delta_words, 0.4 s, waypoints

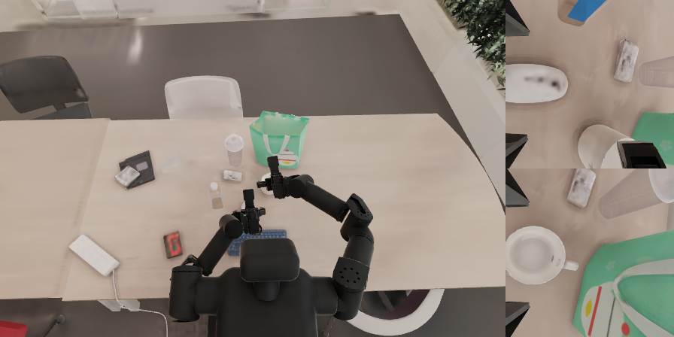R 100 1291 693, -12 82 56, 98 0 21, 107. L -6 1347 562, -7 82 57, 99 0 13, 107. Camera 1414, 1 86 51, 100 -1 0

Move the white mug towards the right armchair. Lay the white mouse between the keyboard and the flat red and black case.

R down 23 away 5 tipaway 0 close 1 L left 2 down 22 away 4 tipaway 0 close 2
